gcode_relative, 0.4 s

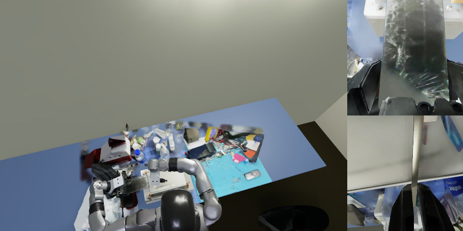R 266 102 117, 24 -1 -97, 5 100 0, 7. L 183 268 105, 14 -66 -73, -98 -19 -1, 72. Camera -87 11 1150, 56 -2 -82, -6 -100 -2

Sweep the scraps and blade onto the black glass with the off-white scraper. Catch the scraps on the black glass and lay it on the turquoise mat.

T1 G91 G1 X0.0 Y0.0 Z0.0 A0.0 B0.0 C0.0 S0.0
T2 G91 G1 X-8.0 Y-2.0 Z0.4 A0.1 B0.1 C-0.4 S59.7
